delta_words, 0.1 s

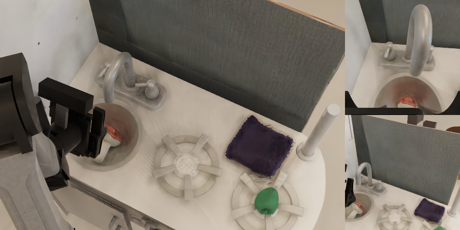R -159 923 397, 38 55 75, 91 -6 -42, 53. Camera 971, 0 91 42, 100 0 0

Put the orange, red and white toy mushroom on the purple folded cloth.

R right 3 down 14 near 17 tipnear 4 cw 2 tipleft 2 open 7
